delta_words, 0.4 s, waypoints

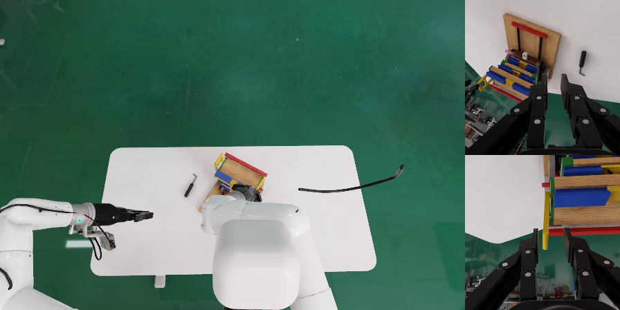R 97 1158 468, 32 81 49, -85 1 53, 29. L -284 1108 352, 55 80 25, -81 44 39, 16. Camera 1393, 1 88 47, 100 -1 0

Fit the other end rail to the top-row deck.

R right 10 up 36 near 14 tipnear 2 cw 8 tipleft 7 open 1 L right 13 down 36 away 34 tipaway 6 ccw 6 tipright 4 open 1
